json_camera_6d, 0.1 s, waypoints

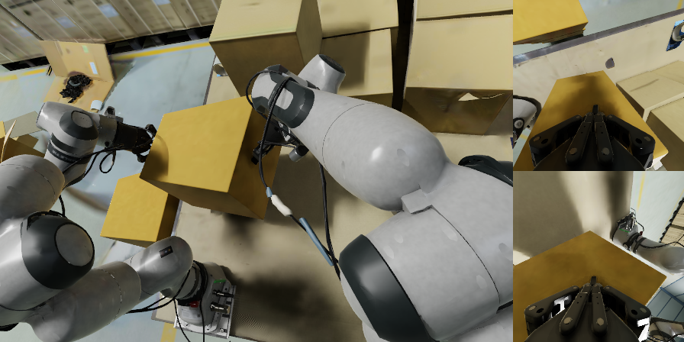R -3 -33 869, -46 56 69, -50 48 -72, 0. L -299 -73 994, 72 21 66, 24 -97 4, 0. Camera 1038, -32 -39 -86
{"right": {"position": [-0.003, -0.033, 0.869], "rotation": [0.731, 0.679, -0.060, -0.503, 0.477, -0.721], "gripper": 0.000}, "left": {"position": [-0.299, -0.073, 0.994], "rotation": [-0.653, -0.132, 0.746, 0.243, -0.969, 0.041], "gripper": 0.000}}

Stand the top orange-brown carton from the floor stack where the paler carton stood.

{"right": {"position": [-0.012, -0.045, 0.844], "rotation": [0.702, 0.712, 0.002, -0.451, 0.448, -0.772], "gripper": 0.000}, "left": {"position": [-0.238, -0.083, 0.959], "rotation": [-0.609, -0.105, 0.786, 0.220, -0.975, 0.040], "gripper": 0.000}}
